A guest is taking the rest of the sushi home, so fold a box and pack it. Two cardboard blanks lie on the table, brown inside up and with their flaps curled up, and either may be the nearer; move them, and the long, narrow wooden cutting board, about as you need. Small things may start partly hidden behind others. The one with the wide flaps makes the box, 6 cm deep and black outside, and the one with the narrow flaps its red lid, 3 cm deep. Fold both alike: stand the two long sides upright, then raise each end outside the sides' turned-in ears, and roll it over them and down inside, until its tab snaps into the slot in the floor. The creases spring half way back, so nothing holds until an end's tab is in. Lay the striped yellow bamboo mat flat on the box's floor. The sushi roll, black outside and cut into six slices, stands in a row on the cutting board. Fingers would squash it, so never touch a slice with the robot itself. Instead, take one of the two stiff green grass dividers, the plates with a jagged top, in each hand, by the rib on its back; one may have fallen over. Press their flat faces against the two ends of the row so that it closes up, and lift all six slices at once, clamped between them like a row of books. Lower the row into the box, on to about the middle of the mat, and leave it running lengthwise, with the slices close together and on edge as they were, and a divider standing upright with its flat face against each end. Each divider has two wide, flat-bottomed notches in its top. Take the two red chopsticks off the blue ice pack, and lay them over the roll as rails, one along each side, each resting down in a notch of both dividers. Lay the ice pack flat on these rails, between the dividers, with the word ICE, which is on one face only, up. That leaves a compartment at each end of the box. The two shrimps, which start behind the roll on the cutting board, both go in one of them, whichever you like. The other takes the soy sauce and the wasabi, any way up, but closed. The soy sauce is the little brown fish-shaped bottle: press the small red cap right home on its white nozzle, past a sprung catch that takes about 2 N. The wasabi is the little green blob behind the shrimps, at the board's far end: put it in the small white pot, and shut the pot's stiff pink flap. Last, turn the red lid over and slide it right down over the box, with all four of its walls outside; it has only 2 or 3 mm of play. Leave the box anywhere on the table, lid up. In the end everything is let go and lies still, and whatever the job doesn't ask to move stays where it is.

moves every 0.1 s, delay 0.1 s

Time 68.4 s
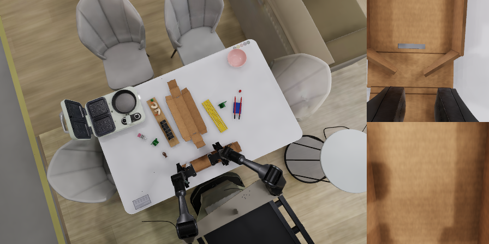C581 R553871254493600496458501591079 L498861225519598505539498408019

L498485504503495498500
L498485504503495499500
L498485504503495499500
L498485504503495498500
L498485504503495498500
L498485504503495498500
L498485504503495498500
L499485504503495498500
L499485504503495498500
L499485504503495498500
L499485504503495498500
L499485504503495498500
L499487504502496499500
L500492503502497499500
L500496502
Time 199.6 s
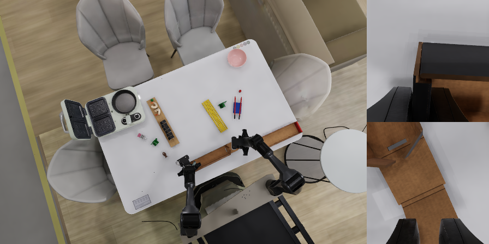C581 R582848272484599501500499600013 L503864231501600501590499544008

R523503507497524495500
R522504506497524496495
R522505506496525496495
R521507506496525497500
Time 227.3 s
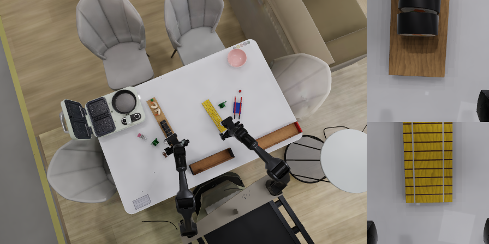C581 R564854294486597521584500555078 L483851270488596524588499548082

R494531508 L493533508
R496525507 L494526506
R497520506 L496520505
R498517505 L496517504
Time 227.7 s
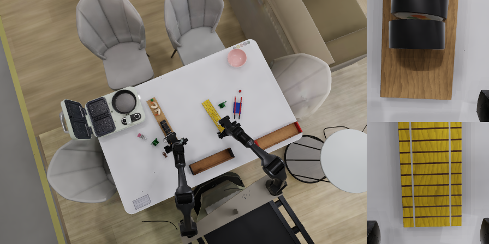C581 R562863296486597521584500554074 L481861272488597523588499548082

R500514504 L497514503
R500513503 L497513502
R501512503 L497512501
R500512503 L498512501
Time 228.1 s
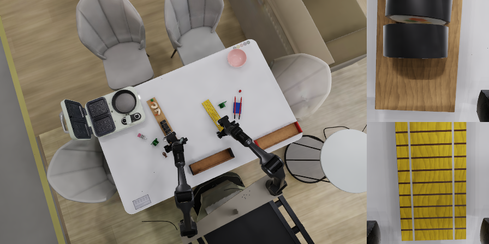C581 R561867296486597521584501554074 L481865273488597523588499548082

R501512503 L498512501
R501510502 L498511501
R501507501 L498508500
R501505501 L498505500
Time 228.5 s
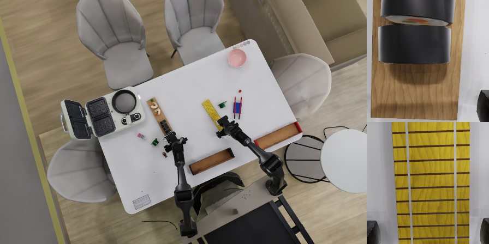C581 R561870297486597521584500554074 L481867273488597523588499548082

R501503501 L498504500
R502503501 L498503500
R501503501 L498503500
R501503501 L498503500
R501503501 L499503500
R502503501 L498503500
R501503501 L498503500
R501502501 L498503500
R501502501 L499503500
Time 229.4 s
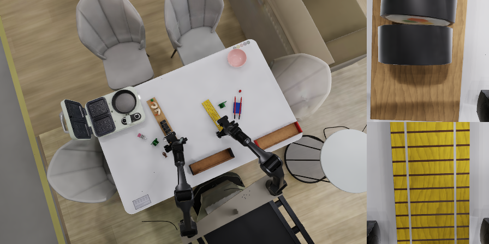C581 R561870297487597521584500554074 L481868273488597523588499548082

R501502501 L499503500
R501502501 L499502500
R501502500 L499502500
R501502500 L499502500
R500502500
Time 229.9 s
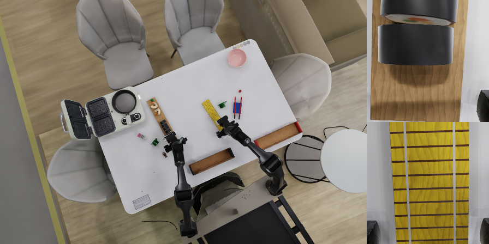C581 R561870297487597521584500554074 L480868273488597522588499548082

R500502500
R500502500 L499502500
hold
hold
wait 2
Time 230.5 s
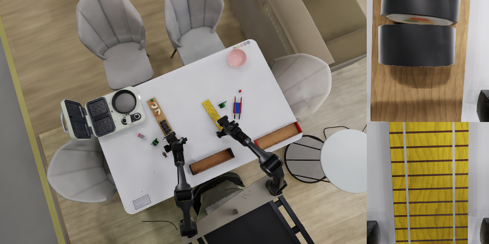C581 R561870297487597521584500554074 L480869273488597522588499548082

R500502500499500500460 L499500500499499500460
R500501500499500500460 L499500500499499500460
R499501499499500500460 L500499500499500500460
R500501498499500500460 L501498500500500499460
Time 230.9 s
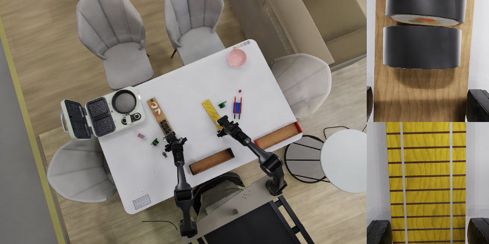C581 R562871298487597521584499554054 L480869273488597522588500548064

R500501498499500500460 L501498500500500499460
R500501498499500500460 L501498500500500499460
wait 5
R500490499
R500480499
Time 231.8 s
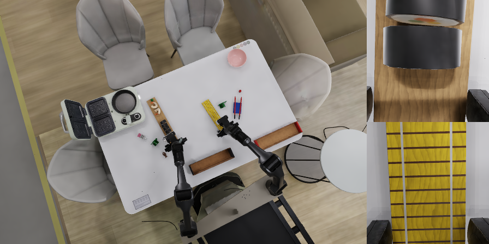C581 R562871298487597521584499554054 L480869273488597522588500548064

R503470492500494499490
R506463485500489499490
R508456477502483500490
R509455472502480500490
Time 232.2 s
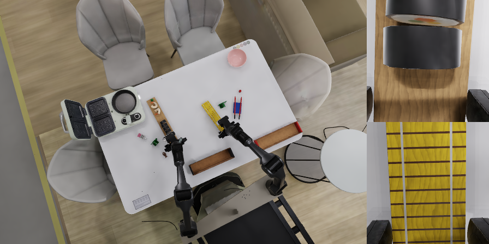C581 R563865295488598518581499559054 L480869273489597522588499548064

R511457468502477499490
R511459466501476499490
R509461464501476498490
R508463464500476498490
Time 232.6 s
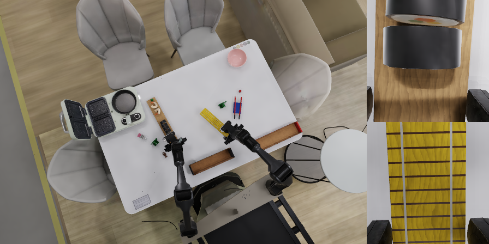C581 R567852286485597516565497576054 L480869273489597522588499548064

R506469465500476498490
R505475467500475498490
R502483469500475498490
R500489470499475498490
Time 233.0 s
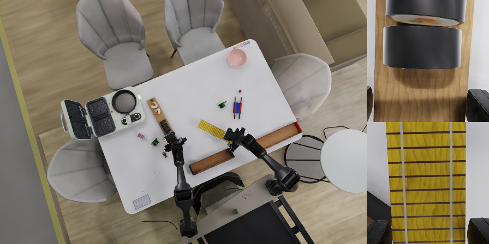C581 R569842277483598513542496590054 L480869273489597522588499548064

R496497472499476498490
R494501473499476498490
R492504474499476498490
R492505475499476498490
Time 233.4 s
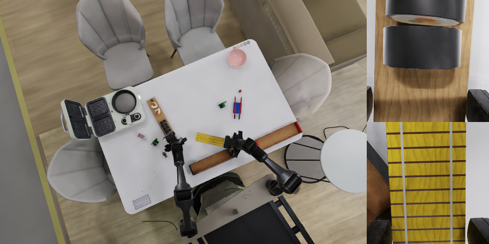C581 R569841270482598509520495598054 L480869273489597522588499548064

R492506475499476498490
R492506474499476498490
R492505475499478498490
R493504478499480498490
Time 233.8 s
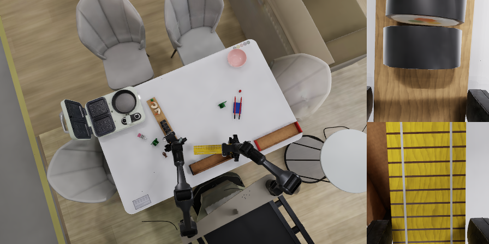C581 R566843264483598505494494600054 L480869273489597522588499548064

R494503481499483498490
R496503486498489499490
R497503487498491499490
R498504486498491498490
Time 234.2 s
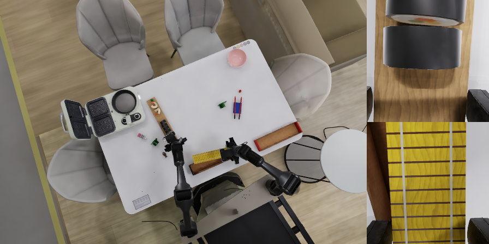C581 R564844259483599502475493597054 L480869273489597522588499548064

R497504485498490498490
R497504485498490498490
R498505486497490498490
R499505488497493498490
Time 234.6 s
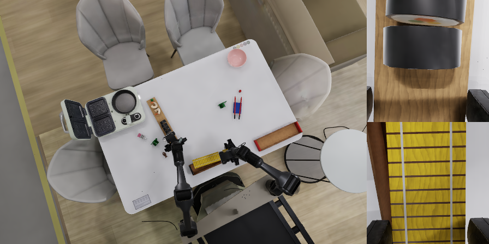C581 R563844257483599501466493594054 L480869273489597522588499548064

R500504490497496498490
R501504491497498498490
R501504492497498498490
R501504492497499498490
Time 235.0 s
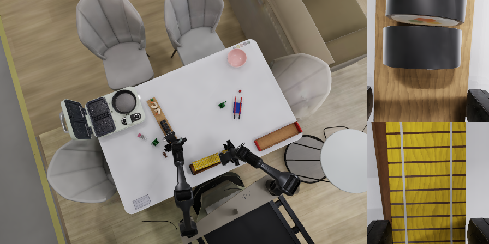C581 R562844256483599501462493592054 L480869273489597522588499548064

R501504492497499498490
R501503492497499498490
R501503493497499498490
R501503493497499498490
R501503493497499498490
R501504493497499498490
R501503493497499498490
R500503494497499499490
R500503494
R500503494
R501503495
R501503495
R501503495
R501503495
R501503495
R501503496
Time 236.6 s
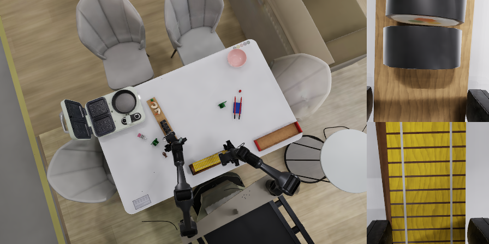C581 R562844255483599500462494592054 L480869273489597522588499548064

R501503497
R500502498
hold
hold
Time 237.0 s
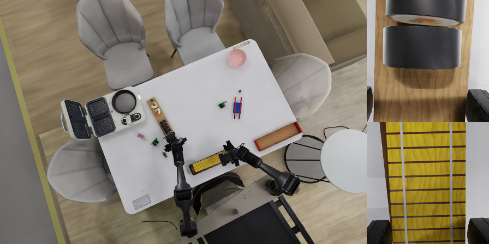C581 R562845254484599498461495592054 L480869273489597522588499548064

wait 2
R500505498501500497490 L500499500500500501490
R499510497501500495490 L499497500501500501490
R500513498501500493490 L499495500502500502490
R500514499502501492490 L499493500502500502490
R500513501503501493490 L499492501503499502490
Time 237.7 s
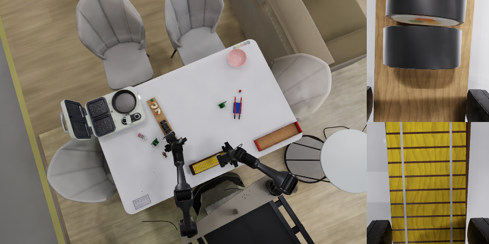C581 R562849253489599498459498591054 L480869273489597522588500548064

R499511502504501494490 L498491502504499502490
R499510503504501494490 L499491502504501502490
R498510504505501494490 L499492502504503503490
R498505505504501496490 L501493502505506503490
